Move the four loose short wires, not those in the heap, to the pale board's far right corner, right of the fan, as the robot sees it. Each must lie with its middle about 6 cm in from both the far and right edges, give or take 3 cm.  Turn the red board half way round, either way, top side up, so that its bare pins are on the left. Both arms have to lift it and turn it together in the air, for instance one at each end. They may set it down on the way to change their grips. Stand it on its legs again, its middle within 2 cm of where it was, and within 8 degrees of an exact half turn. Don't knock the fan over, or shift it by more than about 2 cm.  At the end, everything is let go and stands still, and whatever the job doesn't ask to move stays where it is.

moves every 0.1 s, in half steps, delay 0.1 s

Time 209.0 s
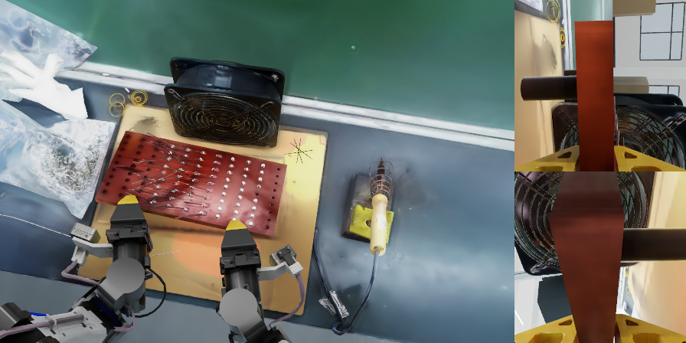C571 R488743314488515598494599484014 L444743326492517598505402517013

R447380488527510492500 L470374537528532495490
R452384492523518494500 L478376542525534494490
R455382497520522497500 L488372549523536494490
R458376503518530501500 L493360558526540496490
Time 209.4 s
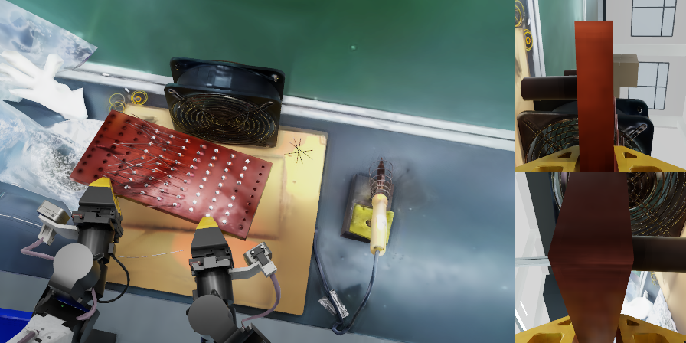C571 R478732313490509599500600491014 L436733332506515599503401514013

R454370503517534503500 L496350561528542497490
R449372510515540506500 L495346570528546497490
R442380516513542506500 L492350576526546500490
R437392524511544508500 L493364582523548502490
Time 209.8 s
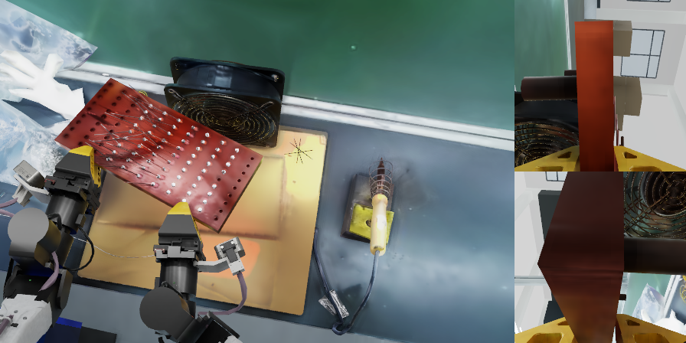C571 R469717316506504600503600496015 L431720342524512596500401512013

R435400527510544509500 L495372584520550501490
R449420521508536509500 L502392564518542501490
R465438510508526509500 L511410541518532501490
R478452502508518509500 L514424524518524501490
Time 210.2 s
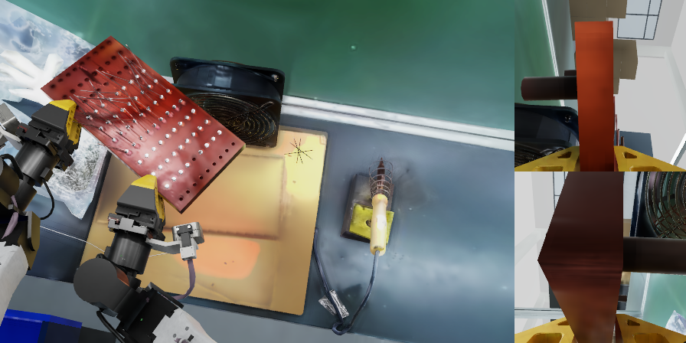C571 R460706323526501597504600498015 L427709356542509590501401510013

R480458501506514509500 L511430518516518501490
R482460501506510509500 L508434515516516499490
R482460501508508511500 L508432513516514501490
R482462503508508511500 L508432513518514501490
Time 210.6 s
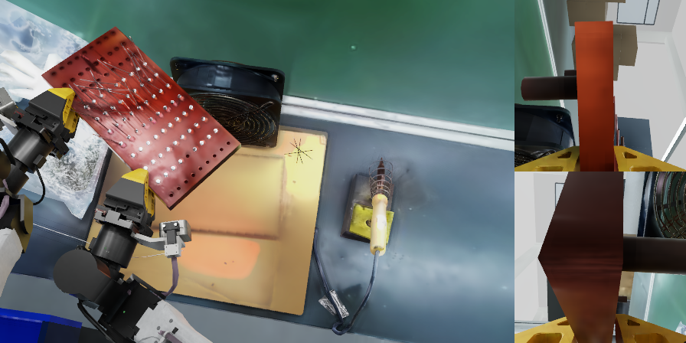C571 R457704325532501595505600498015 L427708360548509587501401510013

R482462503506508511500 L506432513518514501490
R482462503506506511500 L508434511516512499490
R488464498508504513500 L509436507516510501490
R489466496508502513500 L511434502519510503490
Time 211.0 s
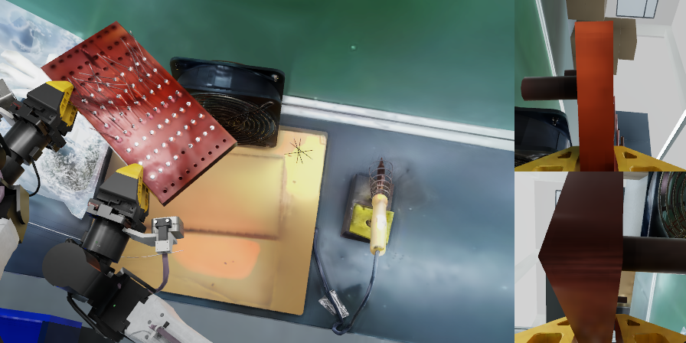C571 R456703326536500593505600498015 L427707362550509586500400510013

R491468495508502511500 L510438500516508501490
R491470495506500511500 L510440500516508501490
R491470495506500511500 L508440499516508501490
R491470495506500511500 L508442499516508501490
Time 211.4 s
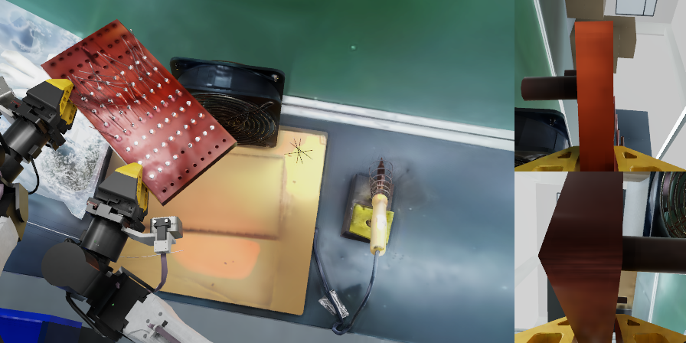C571 R456702326536500593505600498015 L427706362551508586500400509013

R491474495506500511500 L508446499514506502490
R493482495505498507500 L506462497510504500490
R493492497503498506500 L503476495508502501490
R493496497 L503484495
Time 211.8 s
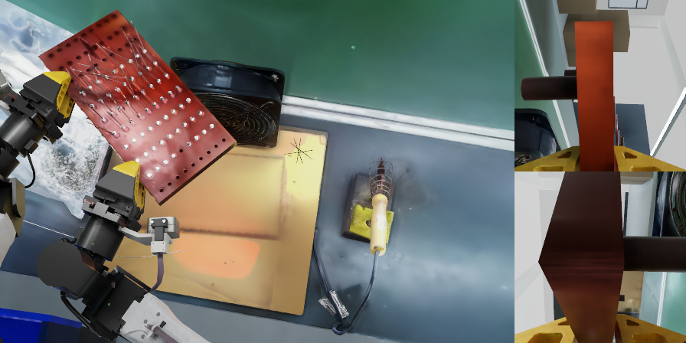C571 R456699326538499592501600500014 L428701363553504584501400504013

R496498499 L501490496
R496498501 L501492496
R496498501 L499492496
R496498501 L499492496
R496498501 L501494496
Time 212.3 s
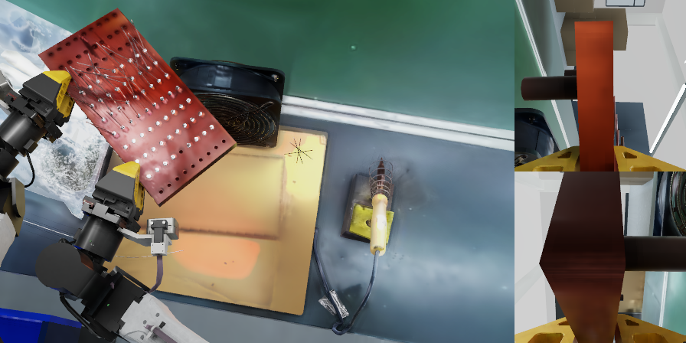C571 R456699326539499592500600501014 L428700363554503584501400503013

R496498501 L502494498
L502496498
hold
hold
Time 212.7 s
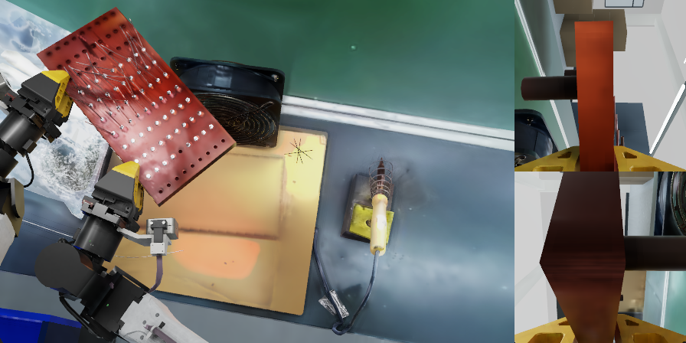C571 R455699326539499592499600501014 L427699363553503585502400502013

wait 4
R498502500500498498521
R498502500500498498521
R502506498499500496511
R508510497497504494500 L498502500495500495490
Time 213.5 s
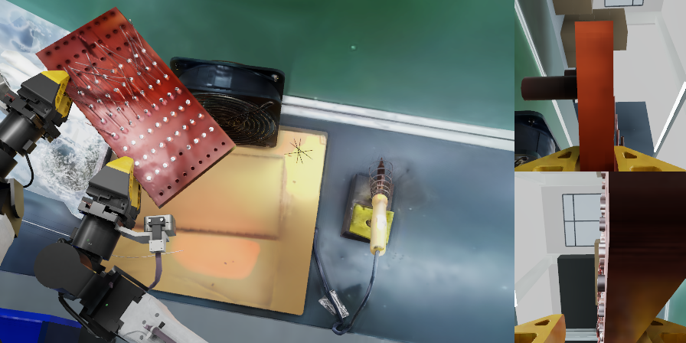C571 R454697326536499593498600502034 L427699362554503584504400501013

R510512496497504494500 L498502500495500495490
R510512496497504496500 L500502500495500495490
R507514479497496496518
R504516461497488496518
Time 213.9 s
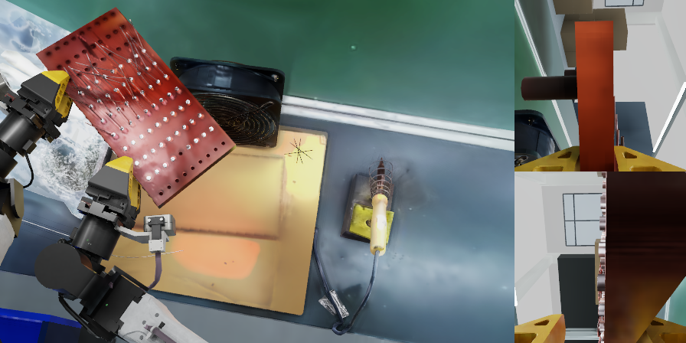C571 R454697326535499594498600502038 L428699362554503584503400501013

R500516439498476498509
R499518429500466500500
R502516425500460502500
R504516426498456500500
